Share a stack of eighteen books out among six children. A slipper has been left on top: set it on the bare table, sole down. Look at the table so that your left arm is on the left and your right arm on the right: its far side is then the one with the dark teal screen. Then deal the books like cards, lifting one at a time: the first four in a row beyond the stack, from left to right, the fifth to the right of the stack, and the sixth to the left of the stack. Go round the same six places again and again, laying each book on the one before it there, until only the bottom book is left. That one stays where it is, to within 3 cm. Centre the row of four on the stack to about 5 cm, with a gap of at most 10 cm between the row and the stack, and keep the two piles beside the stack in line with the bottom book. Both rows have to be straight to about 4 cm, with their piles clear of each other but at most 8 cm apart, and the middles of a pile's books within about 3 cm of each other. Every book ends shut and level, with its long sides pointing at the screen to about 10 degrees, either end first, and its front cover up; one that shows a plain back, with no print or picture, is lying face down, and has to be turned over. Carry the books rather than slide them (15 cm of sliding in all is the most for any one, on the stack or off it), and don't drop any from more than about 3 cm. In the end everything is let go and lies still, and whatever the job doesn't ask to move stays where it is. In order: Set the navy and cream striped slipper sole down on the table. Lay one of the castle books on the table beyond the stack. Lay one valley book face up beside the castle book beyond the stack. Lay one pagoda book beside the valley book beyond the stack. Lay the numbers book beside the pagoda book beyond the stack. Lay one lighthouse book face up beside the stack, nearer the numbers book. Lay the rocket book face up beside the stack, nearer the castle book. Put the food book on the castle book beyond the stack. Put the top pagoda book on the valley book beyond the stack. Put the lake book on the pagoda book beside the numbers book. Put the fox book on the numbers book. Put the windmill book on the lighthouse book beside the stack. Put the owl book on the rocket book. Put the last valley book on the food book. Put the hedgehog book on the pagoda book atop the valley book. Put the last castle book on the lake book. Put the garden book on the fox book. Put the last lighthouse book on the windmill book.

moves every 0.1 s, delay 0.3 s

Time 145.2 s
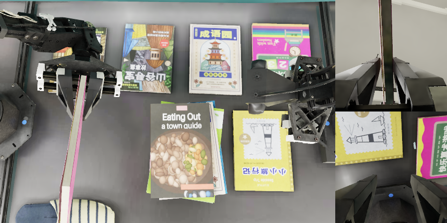C575 R562653293499600508511492599037 L461628281511464407594534498012

L488513498504512520490
L489515499505512520490
L492517501507512520490
L494518503508511521490
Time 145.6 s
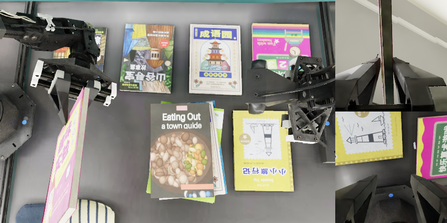C575 R562653293499600508511492599037 L457632279504471404582555487012

L497520504509510521490
L498521506509509520490
L499523507510508520490
L500525508511508520490
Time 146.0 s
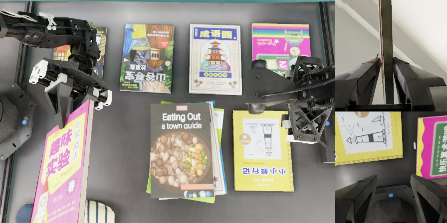C575 R562653293499600508511492599037 L454637278496481402566573483012

L502527510512507520490
L503528511512506520490
L504529513514505519490
L505531514514505519490
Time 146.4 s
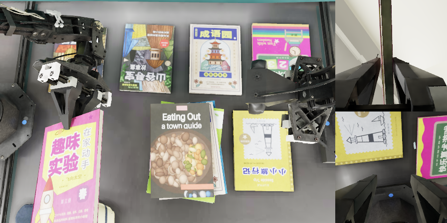C575 R562653293499600508511492599037 L453644280489494401547588489012

L506532516515504518490
L506534518516503518490
L507536520517501517490
L509537521518501517490
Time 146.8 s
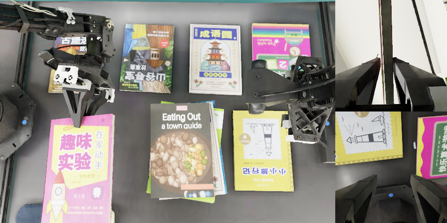C575 R562653293499600508511492599037 L455654283483509402528596504012

L508535520515500514490
L506531517512500511490
L504526514509500509490
L502518510506499507490
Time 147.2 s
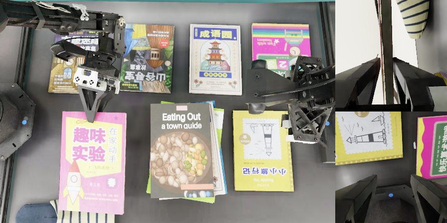C575 R562653293499600508511492599037 L458666289478526406511596524012

L501516507504499506490
L500515505502499505490
L499514505501499505490
L499512504501500504490
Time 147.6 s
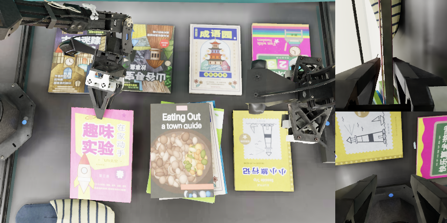C575 R562653293499600508511492599037 L460673293476535410505593535012

L499510504501500504490
L499510503500500504490
L499510503500499504490
L498510503500499503490
